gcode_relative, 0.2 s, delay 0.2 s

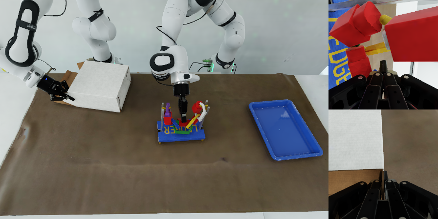R 399 -495 73, 16 72 -68, 98 -21 0, 4. L 571 70 130, 88 7 -47, 47 0 88, 0. Camera 1041 -46 876, -58 3 -82, 2 100 2

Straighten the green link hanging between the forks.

T1 G91 G1 X0.0 Y0.0 Z0.0 A0.0 B0.0 C0.0 S0.0
T2 G91 G1 X-0.9 Y-0.1 Z-5.8 A0.0 B-0.2 C-0.1 S0.1
